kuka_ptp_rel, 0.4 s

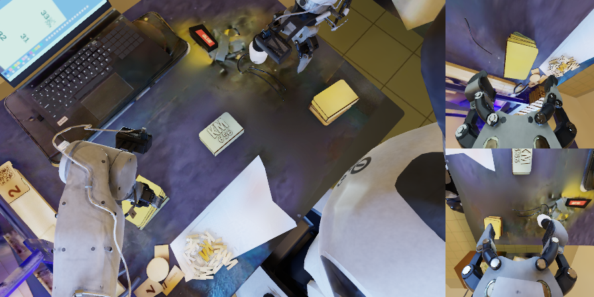R joints -128 45 123 -106 -1 -40 35, 396 -187 201, 2 36 -93, 100 -6 -1, 104. L joints 5 -36 -3 -97 10 -18 -82, 414 265 134, 0 0 -100, -87 -49 0, 106. Camera 180 227 951, 20 -21 -96, -72 -70 0

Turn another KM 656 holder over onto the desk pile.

R: PTP_REL {A1 2.70, A2 -8.22, A3 -2.10, A4 0.99, A5 -5.10, A6 -7.01, A7 -1.44}
R: GRIP(104.8)
L: PTP_REL {A1 -5.41, A2 0.04, A3 6.87, A4 -0.20, A5 1.14, A6 -12.45, A7 4.06}
L: GRIP(105.4)
